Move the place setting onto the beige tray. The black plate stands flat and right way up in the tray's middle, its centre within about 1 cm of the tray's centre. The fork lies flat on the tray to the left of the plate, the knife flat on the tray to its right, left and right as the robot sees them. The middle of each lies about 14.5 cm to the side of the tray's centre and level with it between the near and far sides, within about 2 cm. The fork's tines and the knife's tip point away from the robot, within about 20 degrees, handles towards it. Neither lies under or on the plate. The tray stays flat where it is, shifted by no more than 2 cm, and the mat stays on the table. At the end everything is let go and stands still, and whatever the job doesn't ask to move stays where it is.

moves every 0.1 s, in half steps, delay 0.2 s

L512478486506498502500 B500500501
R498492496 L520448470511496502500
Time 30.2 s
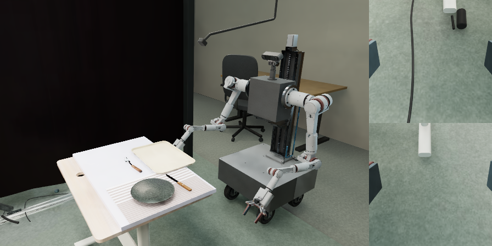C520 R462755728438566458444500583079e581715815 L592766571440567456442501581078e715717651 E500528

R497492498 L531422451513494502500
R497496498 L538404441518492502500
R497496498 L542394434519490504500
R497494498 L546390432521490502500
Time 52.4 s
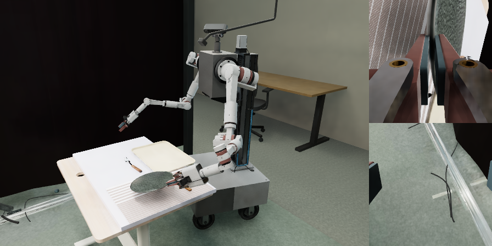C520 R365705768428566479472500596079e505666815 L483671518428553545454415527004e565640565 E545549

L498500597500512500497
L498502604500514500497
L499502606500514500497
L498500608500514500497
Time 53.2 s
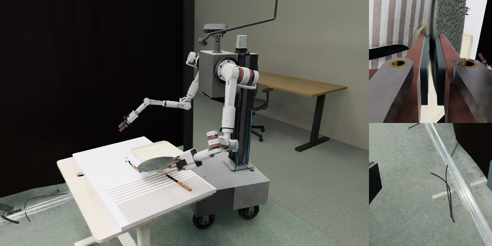C520 R365705768428566479472500596079e505666815 L482669558438553557460415535004e564655587 E545549

L497500607500514500497
L496500609500514500497
L498500608500514500497
L498502601500514500497
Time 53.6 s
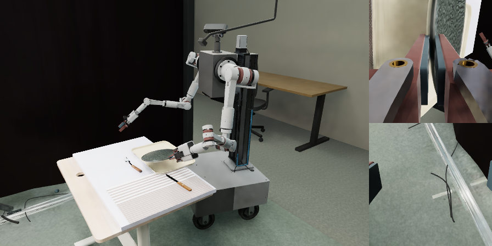C520 R365705768428566479472500596079e505666815 L482669578443553563464415539004e564660598 E545549

L498504597500514500497
L497516574500510500497
L498526556502506499497
L500538530
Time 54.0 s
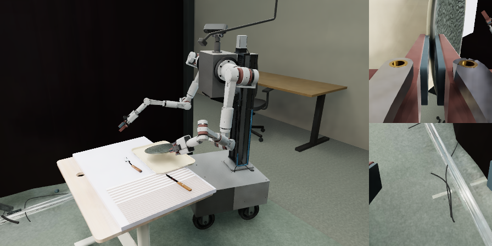C520 R365705768428566479472500596079e505666815 L481670601451553569468415543004e564664611 E545549

L500548512
L502540504
L503528501
L503524501
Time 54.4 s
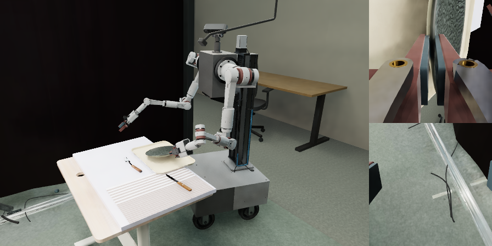C520 R365705768428566479472500596079e505666815 L481678606452553570469415543004e567666616 E545549

L501522502
L501522502e498500513
L500522500e495500512
L498512501
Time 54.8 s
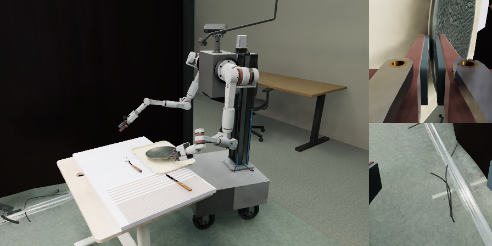C520 R365705768428566479472500596079e505666815 L481683607452552570469415543004e568666617 E545549

hold
hold
hold
L500500500500500500518
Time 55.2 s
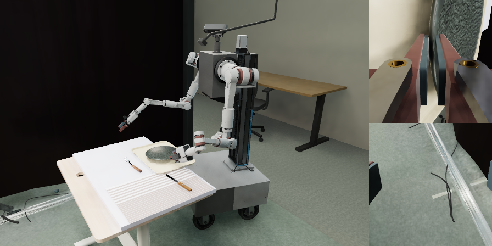C520 R365705768428566479472500596079e505666815 L481685607452552570469415542005e568666619 E545549

L500500500500500500518
L500500500500500500515
hold
hold
hold
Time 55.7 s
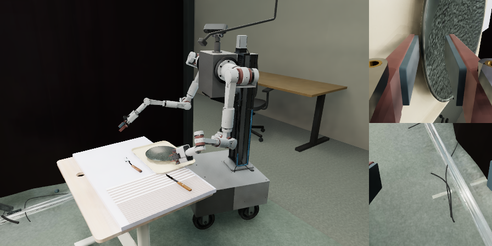C520 R365705768428566479472500596079e505666815 L481686607452553570469415543021e568666618 E545549

hold
L513486482
L524472464
L525458459
L524448460
L519452460496504500506
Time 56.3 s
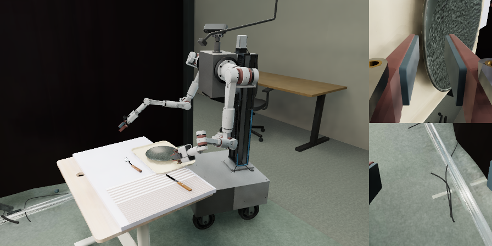C520 R365705768428566479472500596079e505666815 L484682603452552571469415542021e568666615 E545549

L515458457492508502506
L511474458480524502508
L508486457468540499505
L507492451463544500507
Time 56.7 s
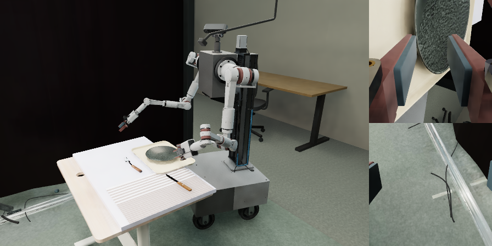C520 R365705768428566479472500596079e505666815 L489673595456555571472417548026e566663605 E545549

L507496446463546500505
L508496448463544500507
L508494448463544500505
L509496445463546500507
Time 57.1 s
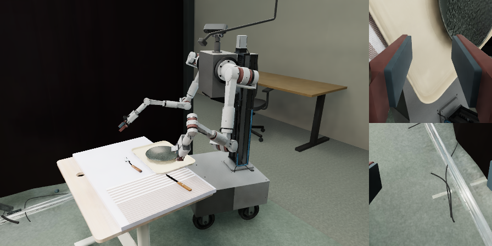C520 R365705768428566479472500596079e505666815 L490672586476571566490430571032e562656587 E545549

L507496446463544500505
L509496450463544500507
L508496448465544499505
L507496446462546498508
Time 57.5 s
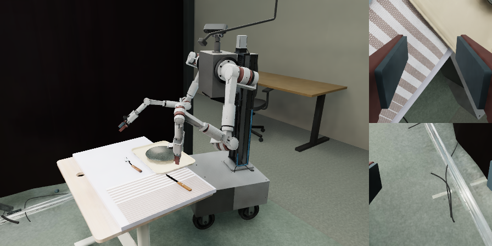C520 R365705768428566479472500596079e505666815 L492672574498589546521456587040e560645571 E545549

L507496446463546500506
L509496450465544499507
L509496445462544498505
L507496446463546500507
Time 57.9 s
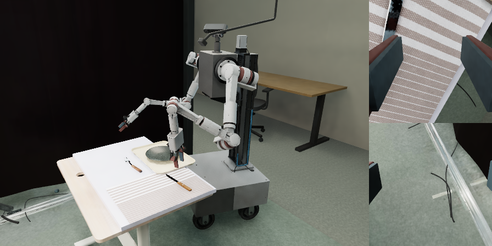C520 R365705768428566479472500596079e505666815 L494671563510598518551479583047e560636561 E545549

L508494448465546499505
L507496471479524500500
L503500494496504500500
hold
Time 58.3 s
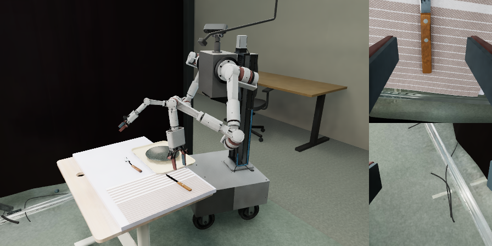C520 R365705768428566479472500596079e505666815 L495670552511599490575498566054e563630553 E545549

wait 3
L500520496500500500494
L501544493500498500494
L504556491499498498487
L506562490499498498490
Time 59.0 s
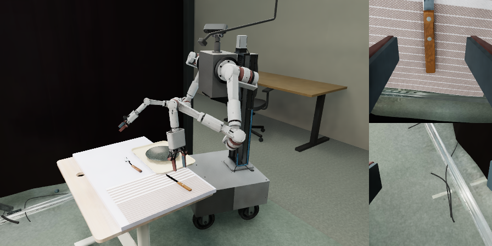C520 R365705768428566479472500596079e505666815 L495672551510599489576500565053e564629553 E545549

L505552493500498500489
L506544494502498499494
L504532495
L504522498
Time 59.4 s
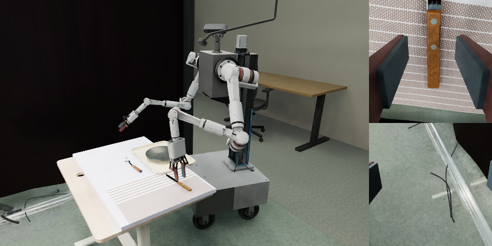C520 R365705768428566479472500596079e505666815 L495683549511599488574500567038e569632554 E545549

L504522498
L504522498
L504512498
hold
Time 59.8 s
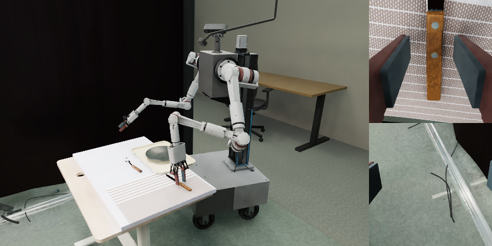C520 R365705768428566479472500596079e505666815 L496690548511599489574499567035e571634555 E545549

L500500500500500500465
L500500500500500500465
L500500500500500500478
L500500500500500500488
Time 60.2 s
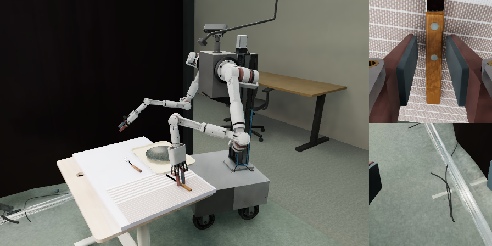C520 R365705768428566479472500596079e505666815 L496691548511599489574499567018e571634556 E545549

L500500500500500500488
L500500500500500500488
L509500491
L518498479
L515472482
L509450491
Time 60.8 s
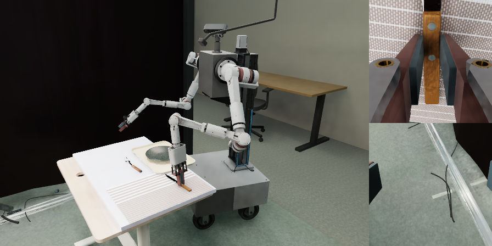C520 R365705768428566479472500596079e505666815 L496691547511599489574500567013e572634556 E545549

L503438494
L502432495
L500460496
L498490496
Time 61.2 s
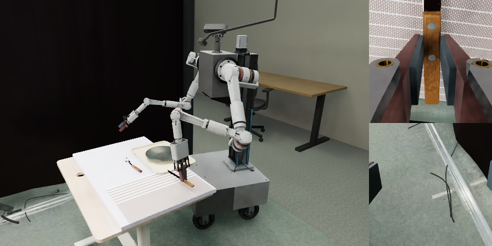C520 R365705768428566479472500596079e505666815 L500683545512599489574498567013e572631553 E545549

hold
hold
L489498529500490500490
L479496557500480500490
L462494589500472500490
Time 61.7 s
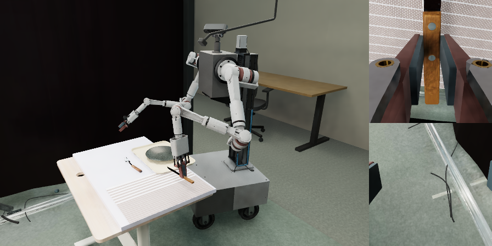C520 R365705768428566479472500596079e505666815 L499678544511599489574499567013e571630552 E545549

L456494606500466500490
L447492620501464502490
L451492623501462502490
L448492626501462502490
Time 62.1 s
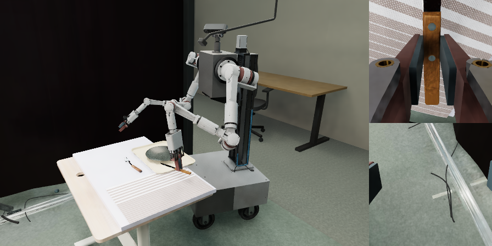C520 R365705768428566479472500596079e505666815 L493677564515598491554499584013e557637563 E545549

L449492624503460501490
L447492625503460501490
L450492625500462500490
L450490625500462500490
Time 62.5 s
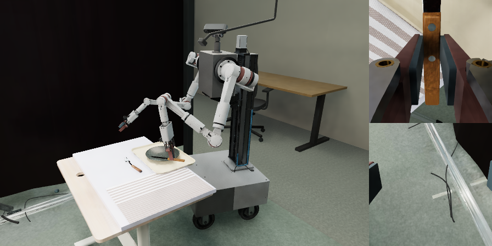C520 R365705768428566479472500596079e505666815 L482675590517599496525499597013e539645582 E545549

L451492623503462501490
L450492625503460501490e445504621
L454492623500460500490e453498619
L454490623500462500490
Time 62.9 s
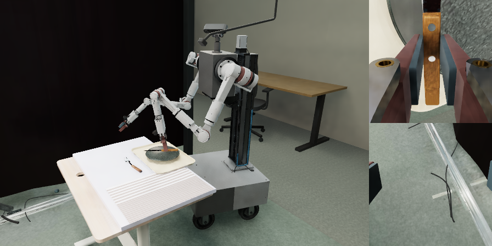C520 R365705768428566479472500596079e505666815 L472674615517598501494500600013e526648604 E545549

L452490624503462501490
L452492624503460501490
L454494621500460500490
L465510594500470500490e483484536
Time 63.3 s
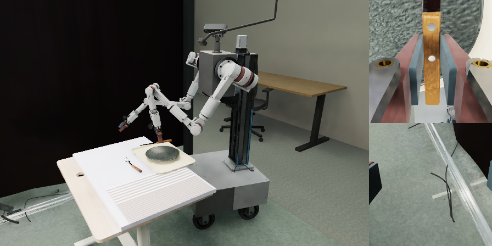C520 R365705768428566479472500596079e505666815 L462672641516598507463500593013e517646627 E545549

L474526573502478499490e493494504
L487548534499490498490
L496564514
L504558503e516516462
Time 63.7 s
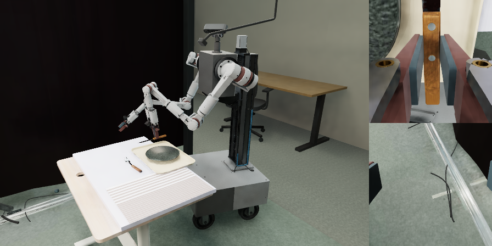C520 R365705768428566479472500596079e505666815 L455675659515598510445500583013e514643637 E545549

L504542500e509510454
L502534495
L501526497
L500514500
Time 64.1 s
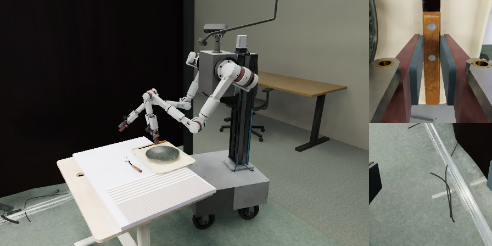C520 R365705768428566479472500596079e505666815 L454686662515598510444499583013e517646631 E545549

L502504499e499500482
Le499498482
hold
hold
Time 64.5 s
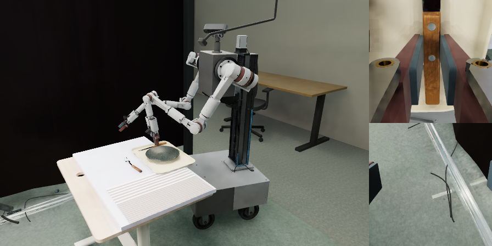C520 R365705768428566479472500596079e505666815 L455689662515598511445500583013e517646629 E545549

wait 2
L500500500500500500517
L500500500500500500517
L500500500500500500515
hold
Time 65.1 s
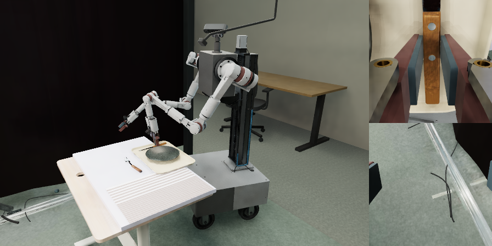C520 R365705768428566479472500596079e505666815 L455689662515598510445500583014e517646629 E545549

hold
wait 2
L500472500
L499444498
L494422494
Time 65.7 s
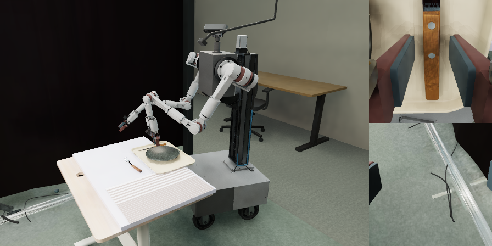C520 R365705768428566479472500596079e505666815 L455689661515598510445500583028e516646628 E545549

L492412489e462462477
L481434465501520502505e458454443
L472460436499542503505
L467484420498550501507
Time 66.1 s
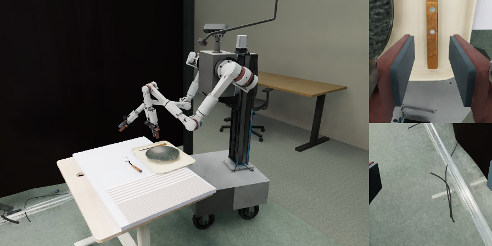C520 R365705768428566479472500596079e505666815 L454673660516598510448499585029e510640626 E545549

L463496408500552500505
L462498402498552501508
L462498402498552501506
L462500402498554501508
